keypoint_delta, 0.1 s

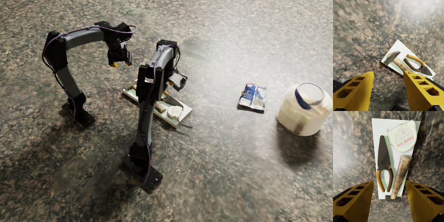R 6 1038 1023, -1 100 -3, -60 -2 -80, 60. L -219 998 1144, 16 97 18, 99 -16 -3, 56. Camera 1172, 0 77 64, 100 0 0

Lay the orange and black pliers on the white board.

R499483490498498502503501510 L500500500504499500496501500
